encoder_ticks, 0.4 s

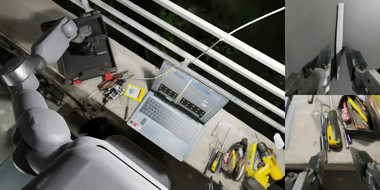R joints -24 3 -91 117 65 30 34, 231 -355 88, 66 10 -74, 14 -99 0, 43. L joints 35 -34 6 -47 -10 17 55, 433 586 22, 22 -17 -96, -60 -80 0, 21. Camera 130 11 1122, 22 16 -96, 59 -81 0
1770,2083,1016,3383,2791,2389,2440,43,2448,1667,2115,1515,1935,2236,2678,21

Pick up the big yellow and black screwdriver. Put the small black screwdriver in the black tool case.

1761,2083,1025,3383,2791,2388,2440,44,2452,1677,2111,1497,1929,2248,2681,22
